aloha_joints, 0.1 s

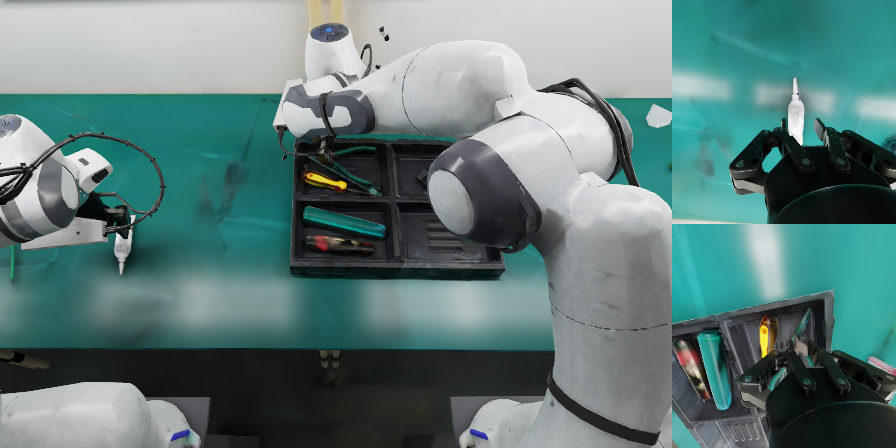R joints 24 45 5 -87 -2 132 129, 625 11 42, -2 3 -100, 98 -18 -2, 29. L joints 9 4 10 -153 -2 157 13, 396 472 60, 1 -1 -100, -12 99 -1, 52. Camera 2 -6 847, 47 -1 -88, 0 -100 1
[0.160, 0.070, 0.179, -2.668, -0.030, 2.743, 0.223, 0.58, 0.415, 0.785, 0.089, -1.516, -0.041, 2.301, 2.245, 0.33]

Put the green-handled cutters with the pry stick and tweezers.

[0.160, 0.070, 0.179, -2.668, -0.030, 2.743, 0.223, 0.59, 0.441, 0.794, 0.065, -1.519, -0.073, 2.314, 2.286, 0.00]
